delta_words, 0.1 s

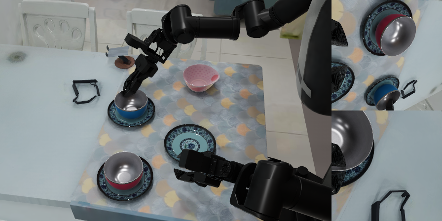R -157 941 1047, -60 74 -30, -35 9 93, 6. L 36 865 655, -56 59 58, 28 -53 80, 31. Camera 995, 0 70 71, 100 0 0

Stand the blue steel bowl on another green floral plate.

R left 1 away 1 tipaway 0 open 18 L right 0 tipaway 0 open 1
